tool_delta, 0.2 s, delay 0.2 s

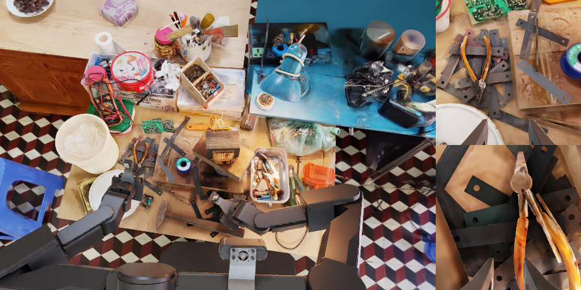R 40 1222 206, -29 94 18, 55 1 84, 23. L -264 1114 310, 16 73 67, 97 0 -23, 31. Camera 1267, 0 93 35, 100 -1 0

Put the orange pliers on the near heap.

R502507423498502500501 L500500500500500500501
